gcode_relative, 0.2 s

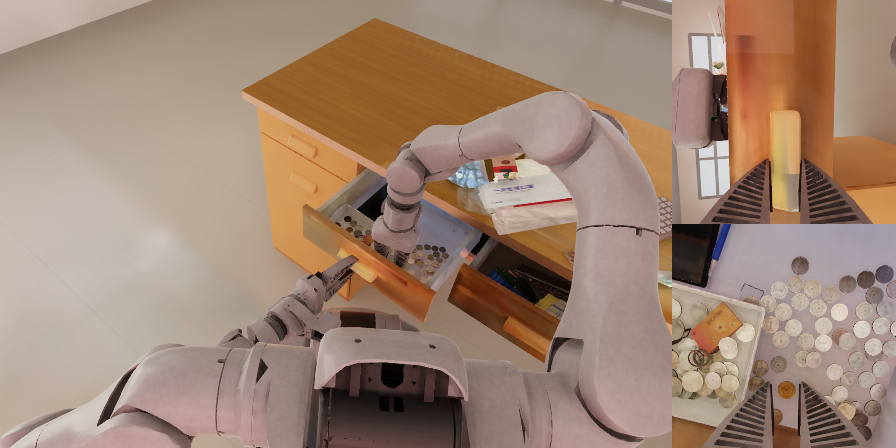R 504 -65 16, 4 1 -100, -37 -93 -2, 27. L 474 30 46, 80 -59 -14, -11 9 -99, 30. Camera -177 45 917, 67 2 -74, 7 -100 3

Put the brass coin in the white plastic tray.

T1 G91 G1 X-0.5 Y0.6 Z-0.6 A0.0 B0.0 C0.0 S28.5
T2 G91 G1 X0.0 Y0.0 Z0.0 A0.0 B0.0 C0.0 S24.1
